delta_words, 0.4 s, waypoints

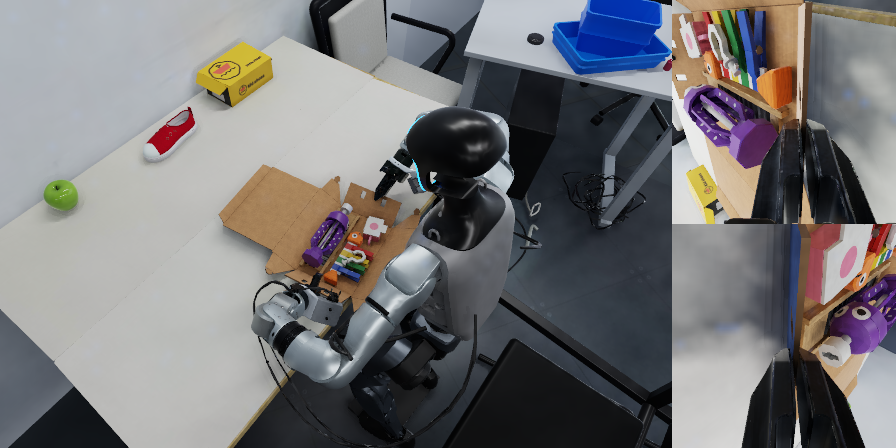R 109 913 755, -54 68 -49, -36 -71 -60, 3. L -39 912 487, 34 71 61, -34 70 -62, 2. Camera 958, 0 81 59, 100 0 0

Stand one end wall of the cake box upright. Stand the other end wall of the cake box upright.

R up 13 near 19 tipaway 13 cw 2 tipright 9 close 3 L right 5 up 12 away 13 tipnear 13 cw 2 tipleft 7 close 2
